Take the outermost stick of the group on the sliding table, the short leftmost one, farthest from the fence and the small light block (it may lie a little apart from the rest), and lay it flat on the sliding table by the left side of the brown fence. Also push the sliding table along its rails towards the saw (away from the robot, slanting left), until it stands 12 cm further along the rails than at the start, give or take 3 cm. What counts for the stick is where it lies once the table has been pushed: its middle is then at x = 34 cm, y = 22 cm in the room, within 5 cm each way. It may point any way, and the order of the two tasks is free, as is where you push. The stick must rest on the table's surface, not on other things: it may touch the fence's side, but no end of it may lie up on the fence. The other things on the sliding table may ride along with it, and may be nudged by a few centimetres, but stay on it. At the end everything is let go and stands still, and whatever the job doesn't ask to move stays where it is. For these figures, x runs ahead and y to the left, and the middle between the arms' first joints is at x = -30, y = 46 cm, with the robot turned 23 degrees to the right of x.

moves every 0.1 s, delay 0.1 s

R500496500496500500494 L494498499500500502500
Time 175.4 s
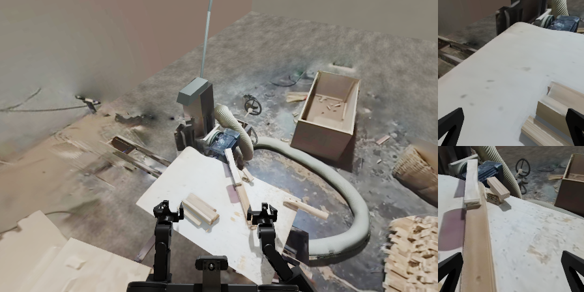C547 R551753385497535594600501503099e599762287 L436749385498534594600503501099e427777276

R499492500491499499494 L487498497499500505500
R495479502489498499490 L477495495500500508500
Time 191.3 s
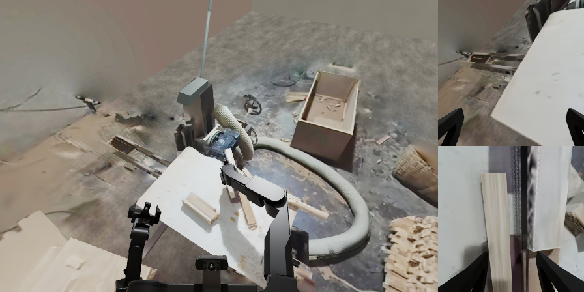C547 R518763423510597521597486522055e562688362 L407740379485531594592539502099e398765268

R514491467499497509512
R516493469499497509512
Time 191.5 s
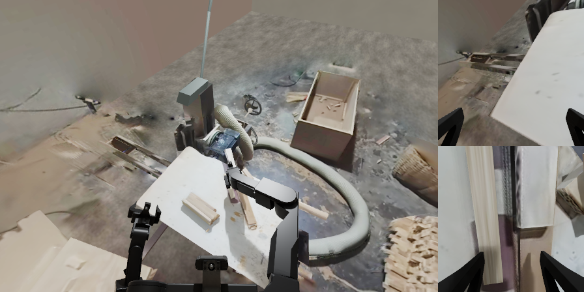C547 R521762417504598521597491523061e572687360 L407740379485531594592539502099e398765268

R519496470499498509507e548509482
R520505473499499506500e541514483
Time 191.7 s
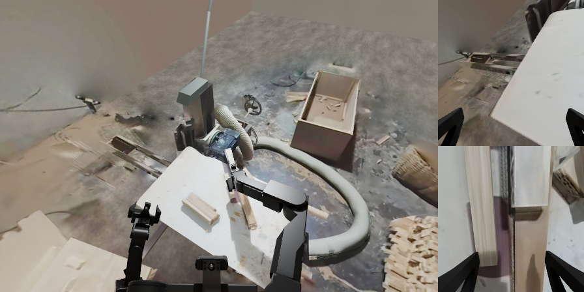C547 R525760413499598522597496523067e580688357 L407740379485531594592539502099e398765268

R517515476499499504500
R513519478498499502500
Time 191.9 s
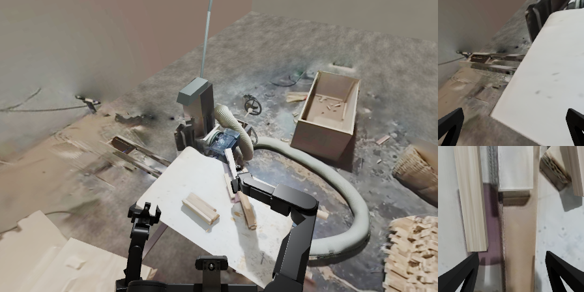C547 R530763408496598521597498523067e588691354 L407740379485531594592539502099e398765268

R511514482
R509508488
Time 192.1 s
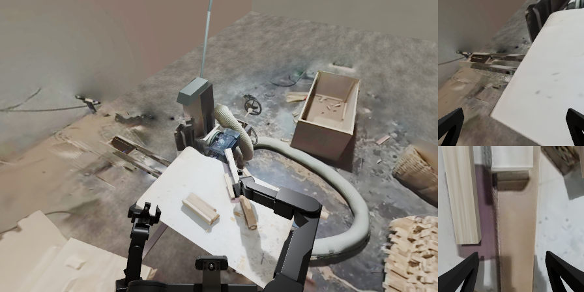C547 R531764406496598521597499524067e589692353 L407740379485531594592539502099e398765268

R506510493
R502513495
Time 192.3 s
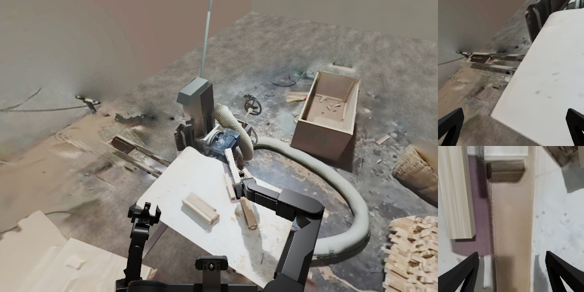C547 R533765406496598522597499524067e591692352 L407740379485531594592539502099e398765268

R501514495
R501512496
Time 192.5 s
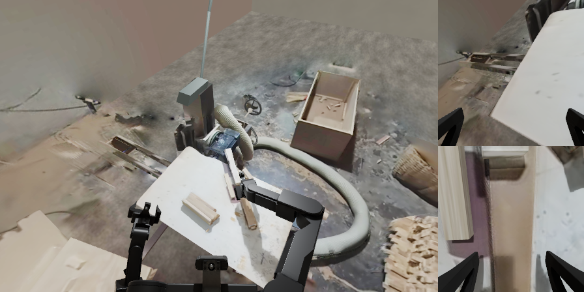C547 R532767405496598521597499524067e591693352 L407740379485531594592539502099e398765268

R502510497
R502511497
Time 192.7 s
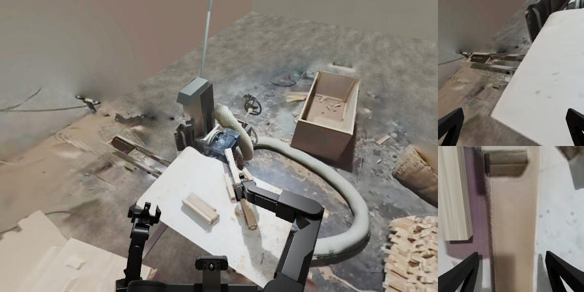C547 R532769404495598521597499524067e591695352 L407740379485531594592539502099e398765268

R502511497
R503510498
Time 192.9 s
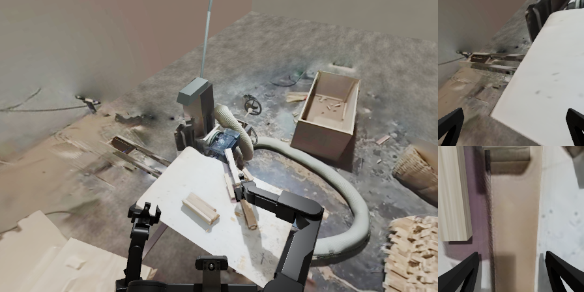C547 R532770404495598521597500525067e591695352 L407740379485531594592539502099e398765268

R504507499
R504505500
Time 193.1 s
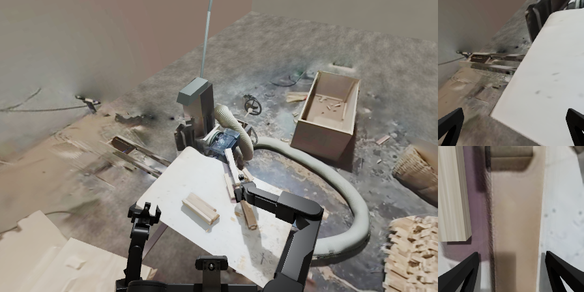C547 R532771404495598521597500525067e591696352 L407740379485531594592539502099e398765268

R504505500
R504505500
R504505500
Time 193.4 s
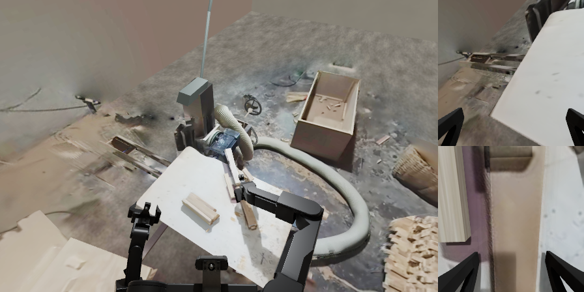C547 R532771404495598521597500524067e591696352 L407740379485531594592539502099e398765268

R502503499
hold
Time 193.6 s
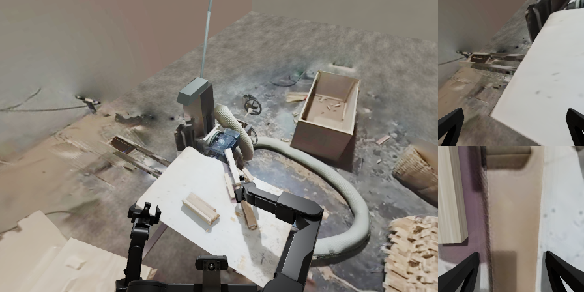C547 R533772404495598520597500524067e591696352 L407740379485531594592539502099e398765268

hold
hold
R500500500500500501463
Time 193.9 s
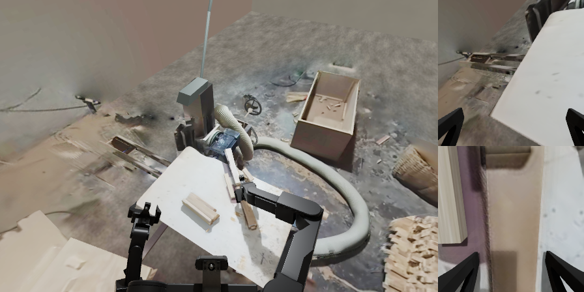C547 R533772404495598520597500524067e591696352 L407740379485531594592539502099e398765268

R501500500500500501463
R502500500500500500477
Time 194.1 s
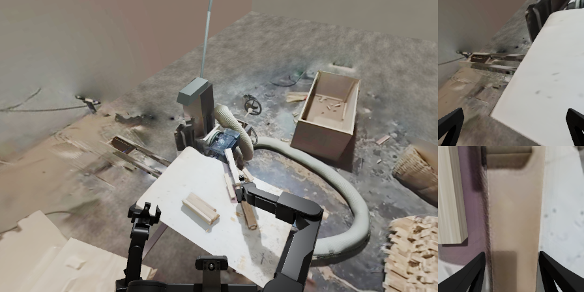C547 R533772404495598521597500524044e591696352 L407740379485531594592539502099e398765268

R499501498500499500487
R498500499500499501487
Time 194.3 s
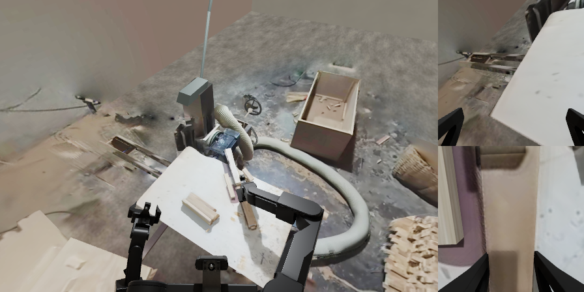C547 R533772404495598521597500524044e591696352 L407740379485531594592539502099e398765268

R498500499500500501487
R495500501
R493501503
R485501508
R478501513
R467501520
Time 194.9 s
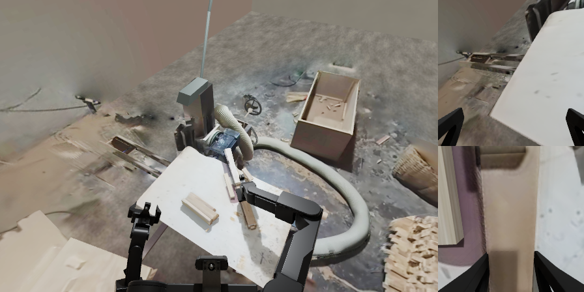C547 R531772406495598520597500524044e588697353 L407740379485531594592539502099e398765268

R463500523
R464499523
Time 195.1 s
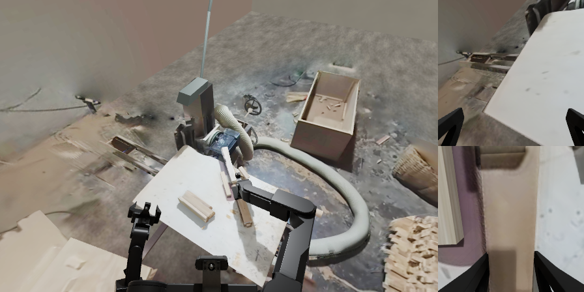C547 R524772410495598521597500524044e582697356 L407740379485531594592539502099e398765268

R469499520
R476499516
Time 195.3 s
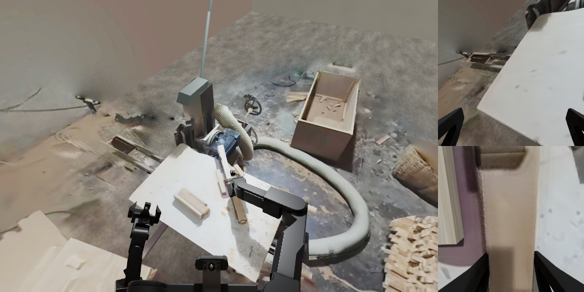C547 R518772413495598521597500524044e575698358 L407740379485531594592539502099e398765268

R486499510
R489499508
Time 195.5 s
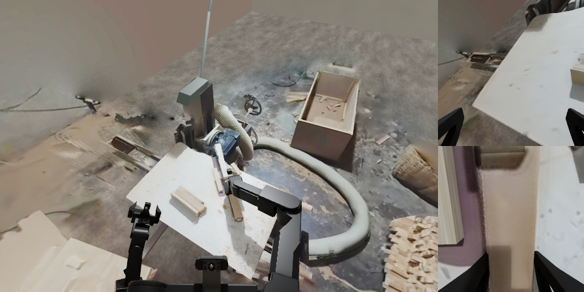C547 R514772415495598521597500524044e572698359 L407740379485531594592539502099e398765268

R489499508
R487499509
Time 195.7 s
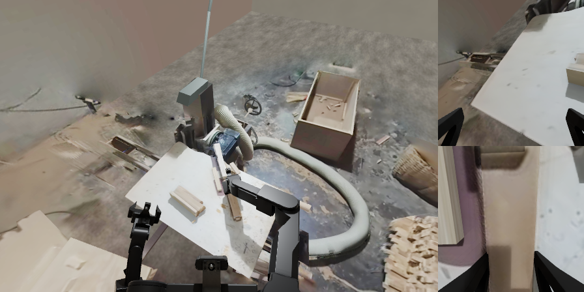C547 R513772416495598521597500524044e570698360 L407740379485531594592539502099e398765268

R488499509
R491499507
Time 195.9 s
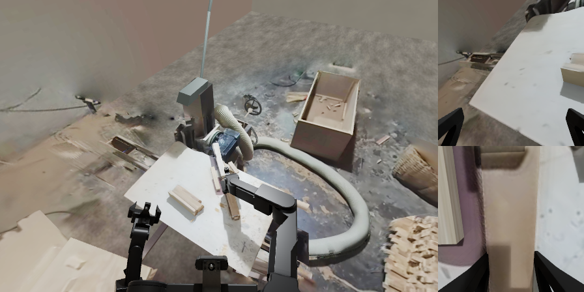C547 R511772417495598521597500524044e567698361 L407740379485531594592539502099e398765268

R492499506
R492499506
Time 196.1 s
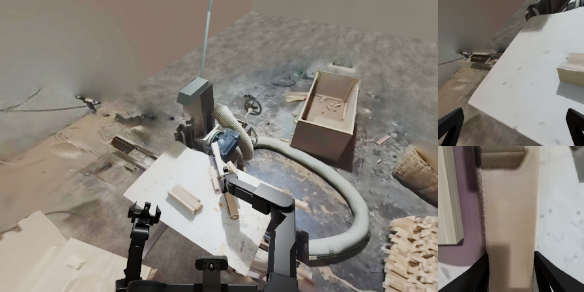C547 R509772418495598521597500524044e565698361 L407740379485531594592539502099e398765268

R492499506
R493499505
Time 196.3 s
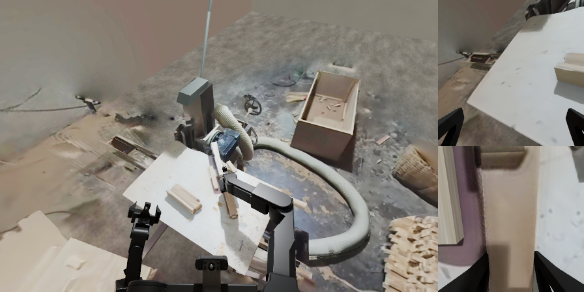C547 R508772419495598521597500524044e564698361 L407740379485531594592539502099e398765268

R496499504
R498499503
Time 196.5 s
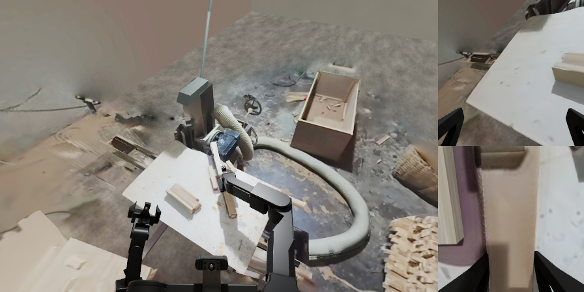C547 R508772419495598521597500524044e563698361 L407740379485531594592539502099e398765268

R499499502
R499499502
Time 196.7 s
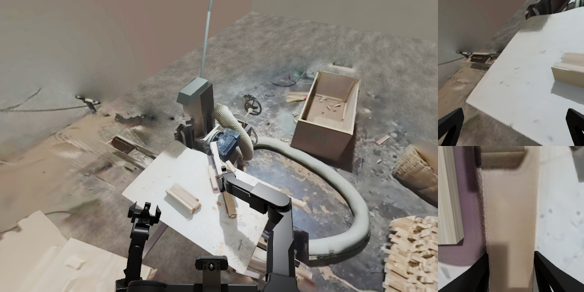C547 R508772419495598521597500524044e563698361 L407740379485531594592539502099e398765268

R499499502
R499499502
R499499502
R499499502
R499499502500500500522
R499499502500500500522
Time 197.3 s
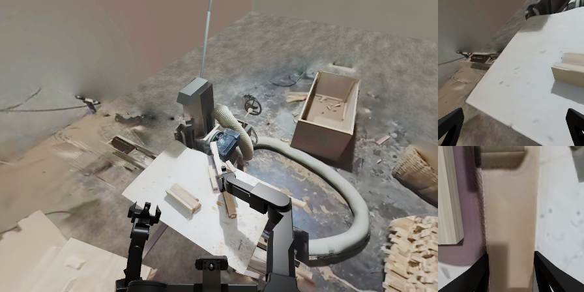C547 R508772419495598521597500524047e563698361 L407740379485531594592539502099e398765268

R499499502500501500517
R497498501
